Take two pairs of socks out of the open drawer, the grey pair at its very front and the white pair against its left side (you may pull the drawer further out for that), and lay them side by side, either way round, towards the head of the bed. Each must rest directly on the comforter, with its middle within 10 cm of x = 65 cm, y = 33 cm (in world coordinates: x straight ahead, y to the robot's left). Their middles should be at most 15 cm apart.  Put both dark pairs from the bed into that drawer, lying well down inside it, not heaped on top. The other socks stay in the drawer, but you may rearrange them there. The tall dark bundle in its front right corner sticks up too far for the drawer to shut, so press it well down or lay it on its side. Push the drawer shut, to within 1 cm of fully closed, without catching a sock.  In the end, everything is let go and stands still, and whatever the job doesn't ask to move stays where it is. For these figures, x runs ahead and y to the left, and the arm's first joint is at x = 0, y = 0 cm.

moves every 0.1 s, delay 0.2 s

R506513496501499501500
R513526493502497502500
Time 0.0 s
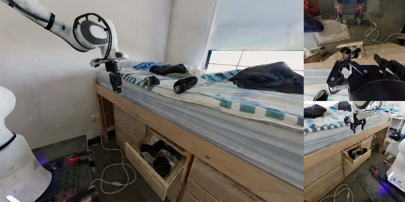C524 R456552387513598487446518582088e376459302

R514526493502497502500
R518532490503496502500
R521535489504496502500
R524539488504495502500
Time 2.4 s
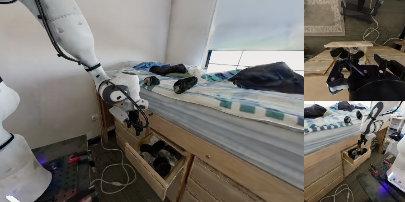C524 R481608371503600503431500573088e413462320

R524533501503498499500
R525536502503499499500
R525535504502499498500
R525534505502499498500
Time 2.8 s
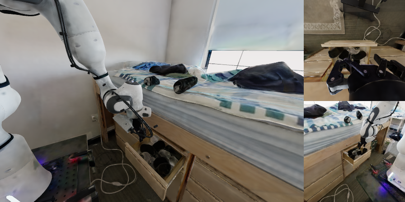C524 R486618371504600505430499572088e423467325

R524532505502499498500
R521524503502499498500
R519520503501499498500
R518516502501499497500
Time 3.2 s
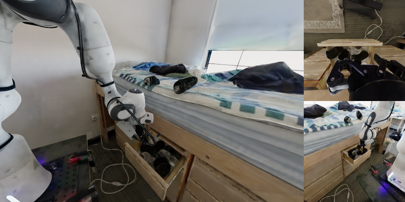C524 R490628372505600507430499572088e431472328

R517513502501499497500
R515512502501498497500
R514511501
R513510501
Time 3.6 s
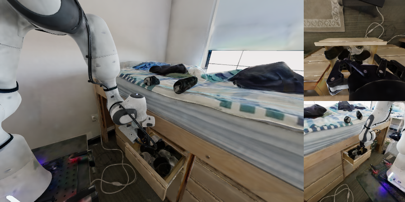C524 R493632372506600508431499572088e436476331

R513510501
R513509501
R512506501
R511504500
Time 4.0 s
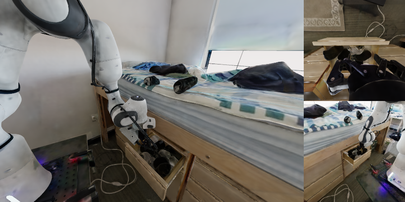C524 R494635373507599508430499572088e438478332

R510502500
R509501499
R509500499
R509500499
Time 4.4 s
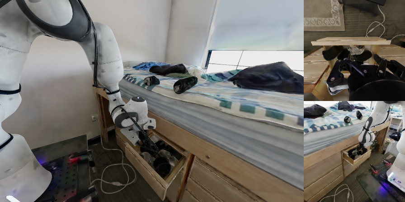C524 R494637373507599508431499572088e439479332

R507500499
R505501500
R502501500
hold
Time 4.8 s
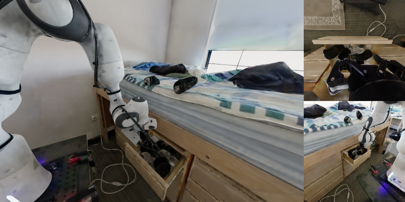C524 R496636373508599508430499571088e439480332

hold
hold
hold
hold
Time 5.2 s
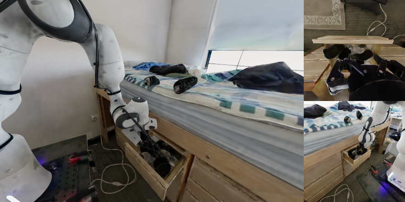C524 R497637373508599508429500571088e440481333

R500512500
R500525500
R500538500
R501547500
R502551501
R503551502
R499540499
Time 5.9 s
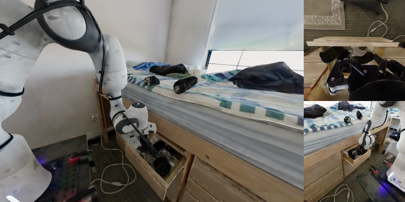C524 R496646372508599508429500571088e445486335

R495530495
R492516493
R491506492
R490500491
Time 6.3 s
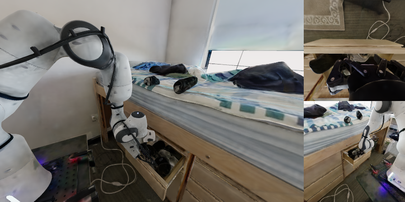C524 R495658371508599508429500571088e451496338

R487498488
R480498482
R474498475498501502500
R468498469497500504500
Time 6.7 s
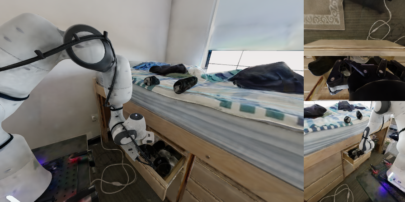C524 R495659370509599509429500571088e452497338

R464498465496500505500
R462496464496500505500
R461494464496500505500
R462492464496500505500
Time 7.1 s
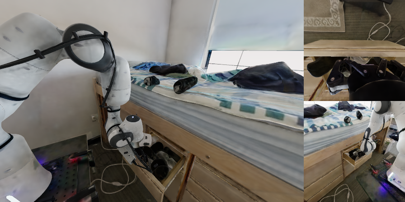C524 R490660365508599508429501571088e452497338

R462492464496500505500
R469491472497500504500
R477491479498500503500
R490488492
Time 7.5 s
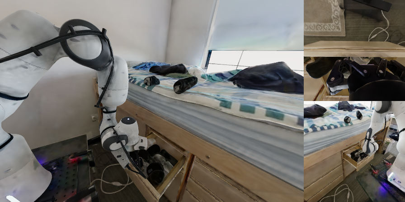C524 R483661358506600505429501571088e451495337

R501486503
R510477511500502502500
R518470518500504502500
R523457523501508502500
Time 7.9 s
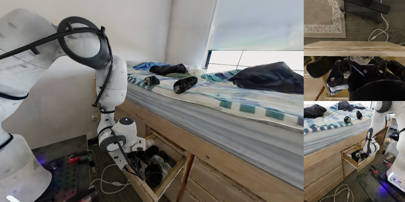C524 R481660356505600504429501571088e450494337

R524448525501512502500
R519448522501513502500
R514451518501513502500
R504466512501510503500
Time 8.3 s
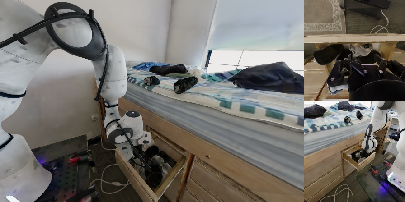C524 R490651362506600505432501574088e447488335

R496479507500508503500
R491489504500506503500
R489494503500505503500
R489495502500504503500
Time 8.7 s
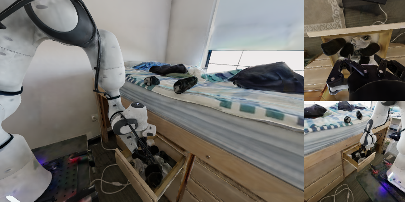C524 R495642365507600505437501578088e442482333

R489495501500504503500
R491495502500503503500
R493494501
R495495500
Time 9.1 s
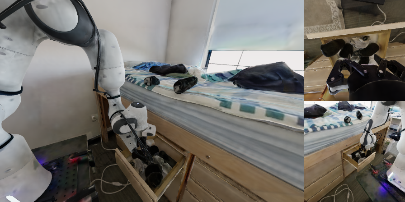C524 R494642366506600505439500579088e442482333

R497496499
R499498499
R500500499
hold
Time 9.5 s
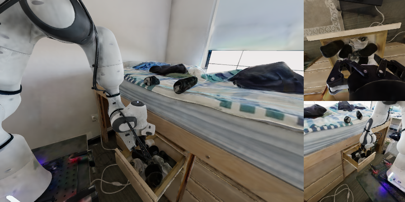C524 R492641366504600505440499580088e441481333

hold
R501502500
R501502500
R501502500
R501502500
R501502500
R501502500
R499516499
R497531498500499499500
R498531498
R499541499
R501546500502498498500
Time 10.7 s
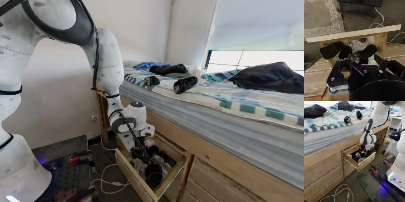C524 R491643365504600504440499580088e442482333

R503545501502498497500
R504550502502497497500
R506552502502497497500
R508550504502496498500
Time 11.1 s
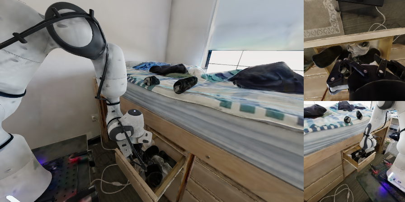C524 R488654364504600505440499580088e447490336

R510547505501496498500
R511543506501496498500
R512541507502496497500
R511530506502496497460
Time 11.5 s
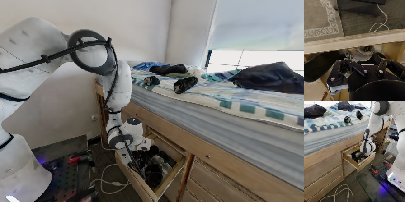C524 R487666363504600505441498580088e453500339

R510521505501496497460
R508512504501496498460
R508507504501496498460
R507505503501496498460
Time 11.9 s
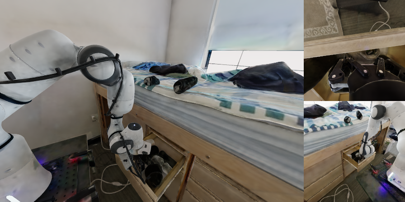C524 R488674364504600505441498581071e456508341

R506505502501496498460
R505505501501497498460
R504505500501498498460
R503505499500499499460
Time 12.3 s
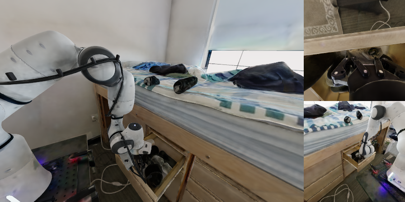C524 R489674365505600506439498579055e457508341

R503505499
R502504499
R502503498
R502502498
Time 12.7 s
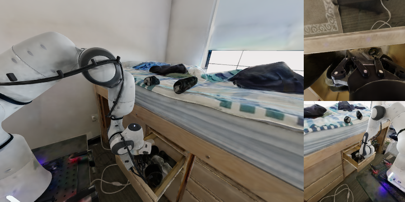C524 R490674365506600506438498579055e457509341

R501485498
R501469498
R500447498
R497426499
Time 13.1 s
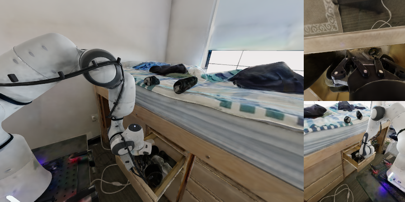C524 R491675365506600506438499579054e457509341

R491410497
R486424494499500503490
R481421492499500503490
R478429491499500504490
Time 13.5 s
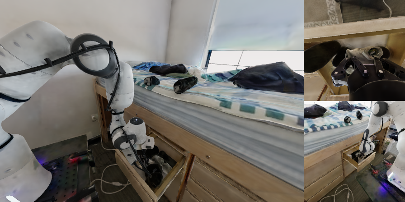C524 R495662367509599507438500578054e453500339

R477432492499501504490
R477447493499501504490
R478462494499501503490
R477476494499501503490
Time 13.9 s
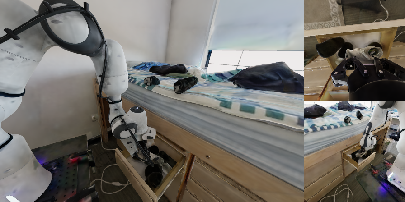C524 R496646366509599507438500578054e446487334

R478484495499501504490
R479487496499501504490
R481487497499501503490
R486485498
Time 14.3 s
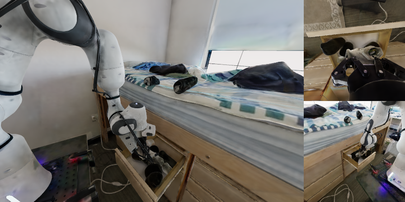C524 R494642365508599507437500578054e442482332

R492486499
R497488501
R500492501
R502497501
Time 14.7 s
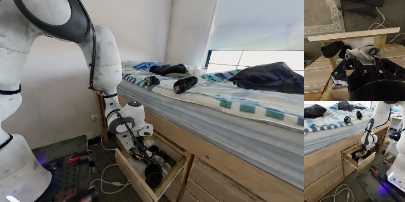C524 R490640365506600506437499578054e440480331

R502501501
R502504501
R502504501
R502504501
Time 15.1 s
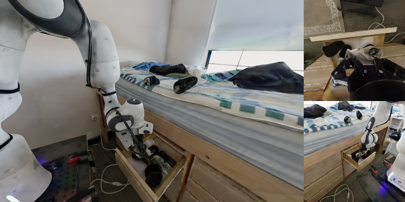C524 R490637365506600506438499579054e438478330

R502504501
R502504501
R502504501
R502503501
R503503502
R504502502
R503501502
R503500501
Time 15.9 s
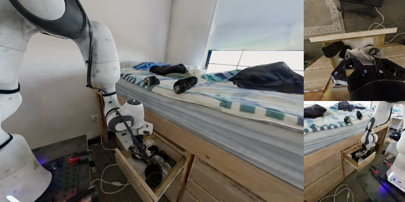C524 R490638365506600506438499579054e438478330

hold
hold
hold
hold
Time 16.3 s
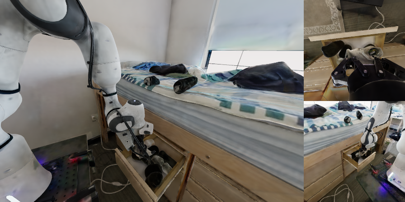C524 R490638365506600506438499579054e439478331

hold
R494485504500498499490
R488470508500496499490
R479449514500494498490
R469431518500493498490
R462419519500493498490
R466435510499496499490
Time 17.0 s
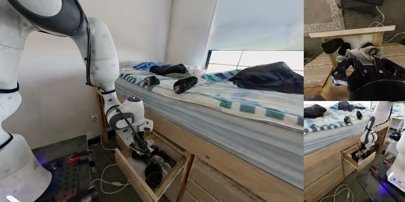C524 R490633368508599507436499576054e435475330

R465434507499496499490
R465434507
R464429512499498500490
R463422517
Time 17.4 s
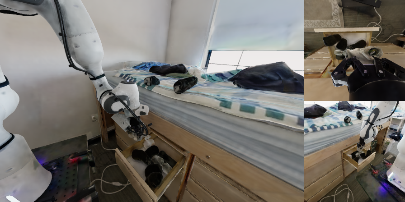C524 R484615375510599508431500573054e418465324

R462419519500501499490
R462419519
R463420520502502500490
R464422521502503501490
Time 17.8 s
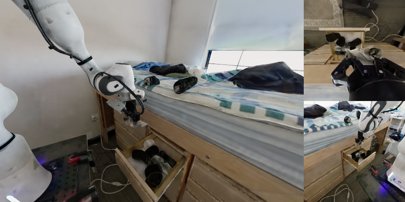C524 R477594382511599508430502571054e402459316

R465422523502503502490
R465423525502503502490
R466424526502502503490
R466425527502502503490
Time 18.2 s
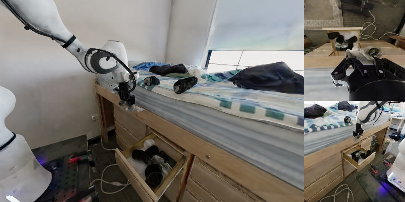C524 R470572389513599509431503573054e386457306

R466426528502502503490
R466427530502502503490
R466427532502502503490
R469431539502502503490
